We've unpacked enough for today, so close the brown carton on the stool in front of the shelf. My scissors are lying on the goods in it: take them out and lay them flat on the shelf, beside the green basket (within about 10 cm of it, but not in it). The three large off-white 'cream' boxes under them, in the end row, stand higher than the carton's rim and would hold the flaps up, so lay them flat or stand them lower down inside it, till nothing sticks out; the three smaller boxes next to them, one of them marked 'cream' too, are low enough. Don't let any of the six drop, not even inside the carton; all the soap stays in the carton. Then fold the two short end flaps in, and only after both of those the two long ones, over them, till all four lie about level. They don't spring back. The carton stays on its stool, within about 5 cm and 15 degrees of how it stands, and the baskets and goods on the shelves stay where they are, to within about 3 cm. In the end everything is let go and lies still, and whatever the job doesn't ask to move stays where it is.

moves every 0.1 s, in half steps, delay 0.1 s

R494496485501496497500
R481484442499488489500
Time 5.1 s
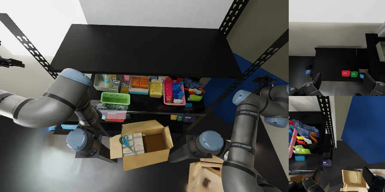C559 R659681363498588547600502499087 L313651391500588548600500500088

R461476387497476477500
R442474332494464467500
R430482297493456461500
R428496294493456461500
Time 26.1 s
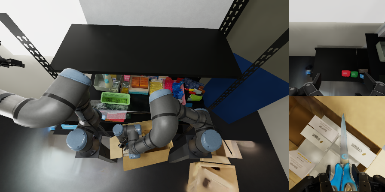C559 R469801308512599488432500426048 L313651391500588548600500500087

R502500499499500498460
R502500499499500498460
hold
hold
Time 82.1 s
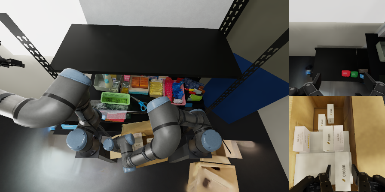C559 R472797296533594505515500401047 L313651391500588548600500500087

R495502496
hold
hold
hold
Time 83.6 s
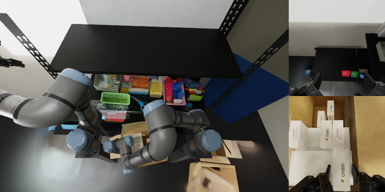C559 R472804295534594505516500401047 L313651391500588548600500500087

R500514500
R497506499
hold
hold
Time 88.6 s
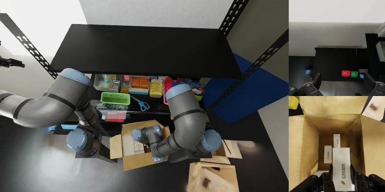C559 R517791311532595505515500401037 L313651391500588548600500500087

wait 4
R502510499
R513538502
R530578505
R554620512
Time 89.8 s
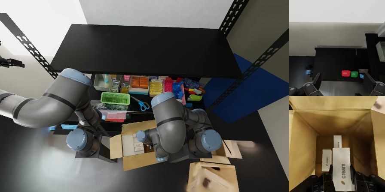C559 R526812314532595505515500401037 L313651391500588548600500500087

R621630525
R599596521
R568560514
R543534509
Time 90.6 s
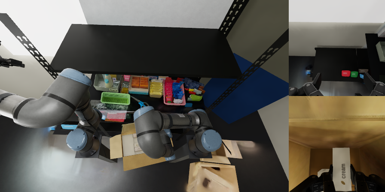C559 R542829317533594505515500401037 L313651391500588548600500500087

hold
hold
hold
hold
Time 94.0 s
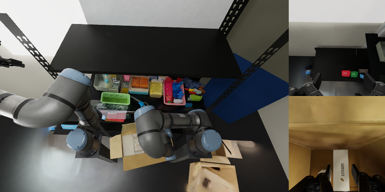C559 R543826317534594505515500401048 L313651391500588548600500500087

R500494500
hold
hold
hold
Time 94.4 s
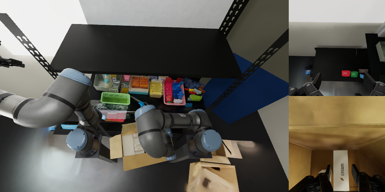C559 R543825317534594505515500401048 L313651391500588548600500500087

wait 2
R498496501
R497486504501500497500
R499470507501500493500
R500448513503500489500
R503426519503500485500
R508404523504500482500
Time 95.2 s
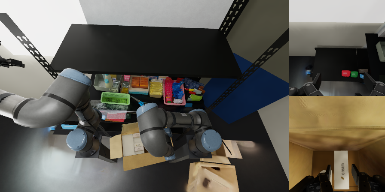C559 R543821318537593506515500401048 L313651391500588548600500500087

R515386528504500478500
R524370533505500475500
R533356537505500475500
R543348539504500473500
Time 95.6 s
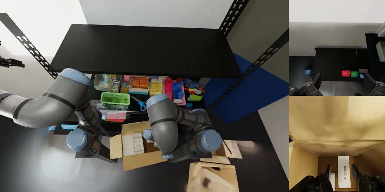C559 R544807321545589508516501401048 L313651391500588548600500500087

R552346538504500473500
R557350536502500474500
R561360534503500476500
R558374528502500478500
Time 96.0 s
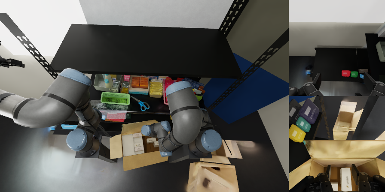C559 R550789326555583509516500401048 L313651391500588548600500500087

R553396524502500483500
R541422517501500488500
R528450510501500493500
R517472507
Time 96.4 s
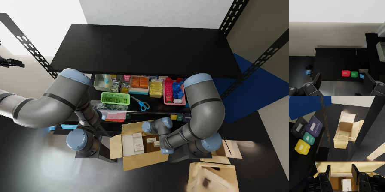C559 R556777329560579510516500401048 L313651391500588548600500500087

R509486504
R504494503
hold
hold
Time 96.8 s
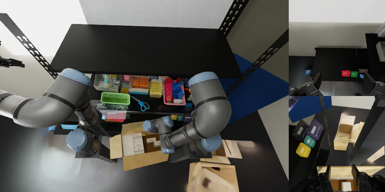C559 R557775329561579510516500401048 L313651391500588548600500500087

hold
hold
R511500503500500500460
R522500504500500500460
R531504507500500500460
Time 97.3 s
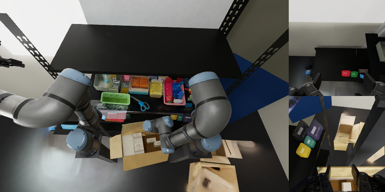C559 R558775329561579510516500401048 L313651391500588548600500500087

R536508508
R535518507500500500464
R533526507500500500479
R531532504500500500492
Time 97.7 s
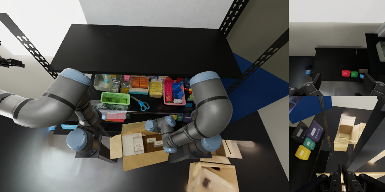C559 R562776330561579510516500401008 L313651391500588548600500500087

R530536505500500500492
R519538501
R507538501
R492532497
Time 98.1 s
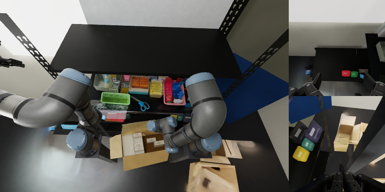C559 R565781331561579510516500401000 L313651391500588548600500500087

R478524498
R468516494
R459510494
R455506492
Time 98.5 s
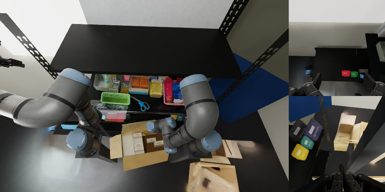C559 R562783330561579510516500401000 L313651391500588548600500500087

R454506490
R452508491
R452508491
R454512490
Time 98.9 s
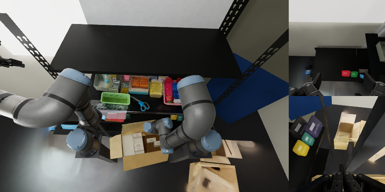C559 R556784329561579510516500401000 L313651391500588548600500500087

R455514492
R455518492
R457520491
R460524492
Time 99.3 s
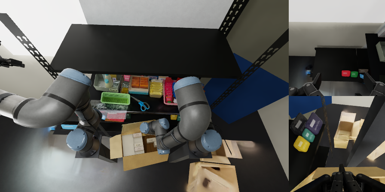C559 R550786329561579510516500401000 L313651391500588548600500500087

R461528491
R465532493
R469536493
R472540494
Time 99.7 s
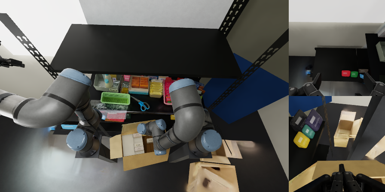C559 R547789328561579510516500401000 L313651391500588548600500500087

R477544494
R482546496
R487546496
R491538496
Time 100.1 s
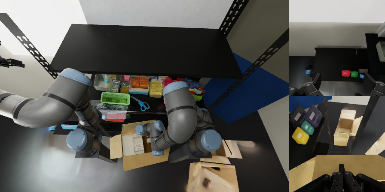C559 R544794328561579510516500401000 L313651391500588548600500500087

R492536497
R492534497
R492530497
R494530497
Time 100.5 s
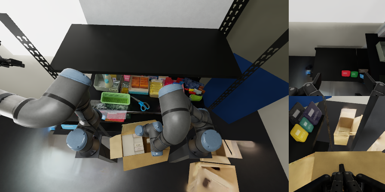C559 R543799327561579510516500401000 L313651391500588548600500500087

R494528497
R496528497
R496526497
R496520497
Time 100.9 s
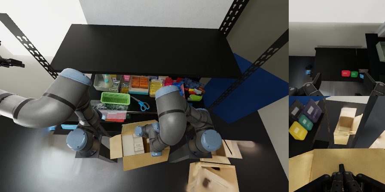C559 R542802327561579510516500401000 L313651391500588548600500500087

R497514499
R499508498
R499504498
R499490498
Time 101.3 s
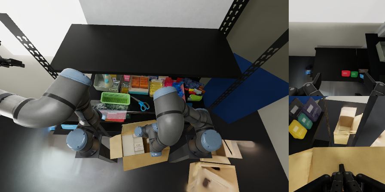C559 R542803327561579510516500401000 L313651391500588548600500500087

R499478498
R499466498
R501458497
R502464499
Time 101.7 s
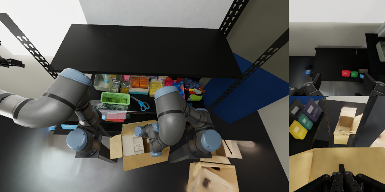C559 R542800327561579510516500401000 L313651391500588548600500500087

R502474499
R502484499
R502492499
hold
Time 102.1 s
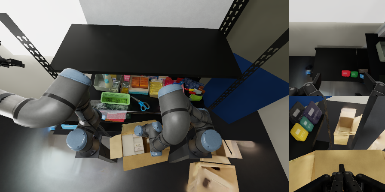C559 R542797327561579510516500401000 L313651391500588548600500500087

hold
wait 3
R487506498499500503500
R453516493498500513500
R400530485496500527500
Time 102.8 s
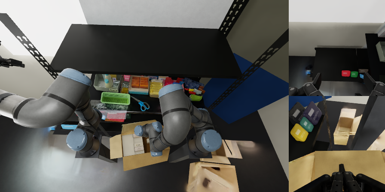C559 R540797327559580510516500401000 L313651391500588548600500500087

R339544476494500544500
R275550466492500563500
R219546455491500577500
R269532463492500563500
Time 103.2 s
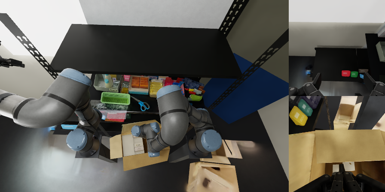C559 R517803323539592507516501401000 L313651391500588548600500500087

R240520455491500573500
R218500449487500579500
R272496457490500564500
R246478450489500574500
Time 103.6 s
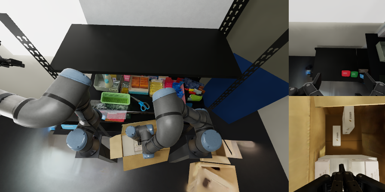C559 R489805318514599503515501401000 L313651391500588548600500500087

R235456447487500579500
R288460457489500562500
R280444455488498567500
R288432453488498567500
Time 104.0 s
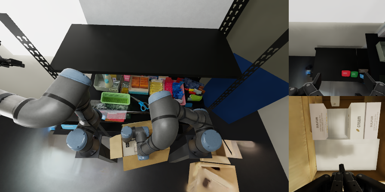C559 R461800312485599499515501401000 L313651391500588548600500500087

R295422454488498567500
R319422457489498562500
R363434466491498548500
R412454478494500532500
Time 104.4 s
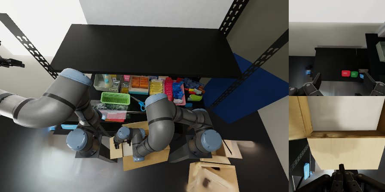C559 R436790307458590493516500401000 L313651391500588548600500500087

R449474488496500518500
R474488493498500510500
R487496498
R495498498
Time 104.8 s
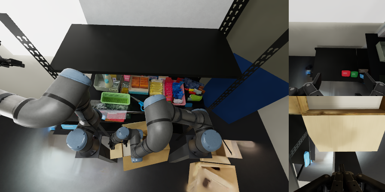C559 R431788305453588492516500401000 L313651391500588548600500500087

hold
hold
hold
hold
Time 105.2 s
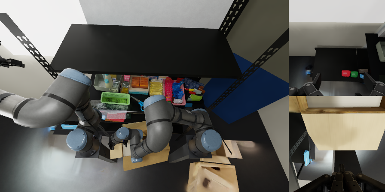C559 R431788305452587492516500401000 L313651391500588548600500500087

R496512500
R490522498
R485532497
R481538494
R480540492
R480542492
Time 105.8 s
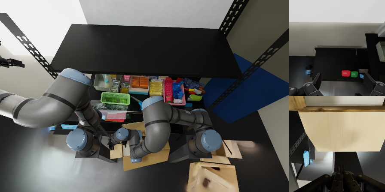C559 R429792305452587492516500401000 L313651391500588548600500500087

R478542493
R479544495
R479544495
R479544495
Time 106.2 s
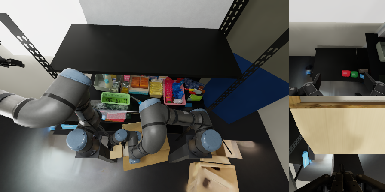C559 R426797304452587492516500401000 L313651391500588548600500500087

R482544496
R483544498
R493538499
R503532501
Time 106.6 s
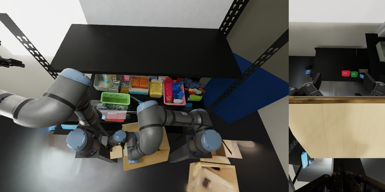C559 R424802304452587492516500401000 L313651391500588548600500500087

R510512502
R513494502
R514478502
R514464502
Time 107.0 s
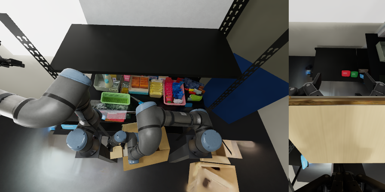C559 R425804304452588492516500401000 L313651391500588548600500500087

R514456502
R515452503
R518452504
R520454503
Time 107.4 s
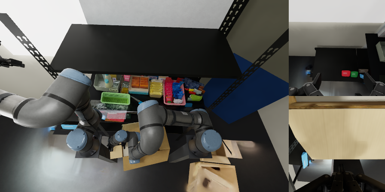C559 R427798304452587492516500401000 L313651391500588548600500500087

R522454504
R525456505
R528458506
R530458505
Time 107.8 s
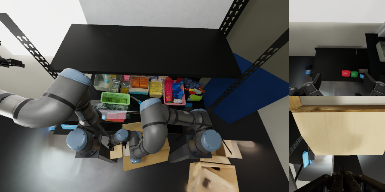C559 R430794304452587492516500401000 L313651391500588548600500500087

R532460506
R534462505
R537464506
R537466506
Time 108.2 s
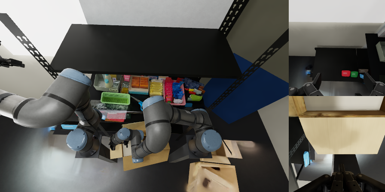C559 R434789305452588492516500401000 L313651391500588548600500500087

R539468506
R540470508
R542472507
R542474507
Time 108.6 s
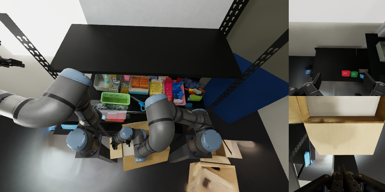C559 R438786306452588492516500401000 L313651391500588548600500500087

R545478508
R545480508
R548482509
R548484509
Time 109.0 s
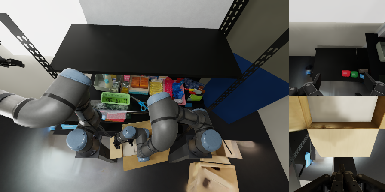C559 R444783307452588492516500401000 L313651391500588548600500500087

R548488509
R548490509
R548494509
R549496508
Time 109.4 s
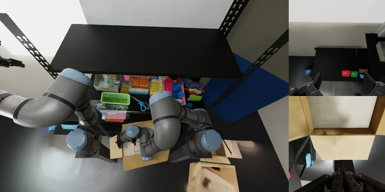C559 R449783307452588492516500401000 L313651391500588548600500500087

R549500508
R549502508
R548506509
R548508509
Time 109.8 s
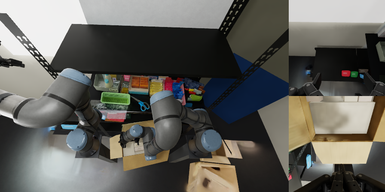C559 R455783308452588492516500401000 L313651391500588548600500500087

R545512508
R547516507
R545522508
R542524507
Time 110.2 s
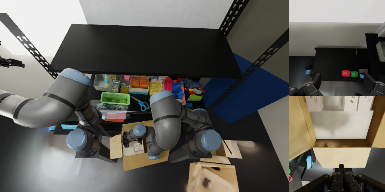C559 R460784309452587492516500401000 L313651391500588548600500500087

R539530506
R535532507
R527526504
R522528504
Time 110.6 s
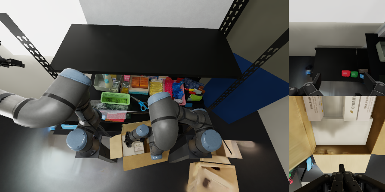C559 R464788310452587492516500401000 L313651391500588548600500500087

R520528503
R518526504
R515526503
R513526504
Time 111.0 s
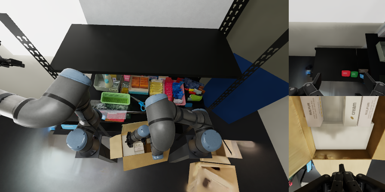C559 R466791310452587492516500401000 L313651391500588548600500500087

R513526502
R511524503
R510522502
R508520503
